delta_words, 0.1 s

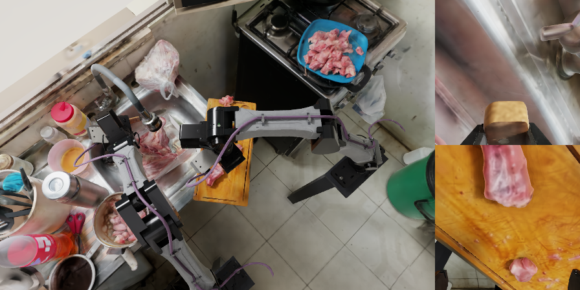R 9 811 225, 5 100 -3, -63 5 78, 68. L -352 881 360, -37 71 60, -6 -66 75, 20. Camera 1064, -1 95 31, 100 1 0

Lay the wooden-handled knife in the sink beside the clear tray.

R left 23 down 20 near 23 tipaway 2 ccw 8 tipleft 1 close 1 L left 10 down 44 away 1 tipnear 3 ccw 10 tipright 12 close 20
